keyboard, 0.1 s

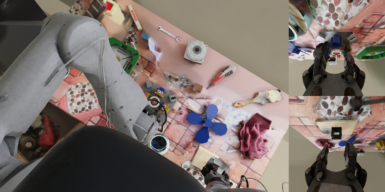R 244 992 -100, 21 91 35, -87 1 50, 52. L 12 1020 96, 13 97 22, -86 0 51, 44. Camera 1078, 0 99 15, 100 0 0

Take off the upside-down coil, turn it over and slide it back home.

L> d1 r5 w1 e4 x1
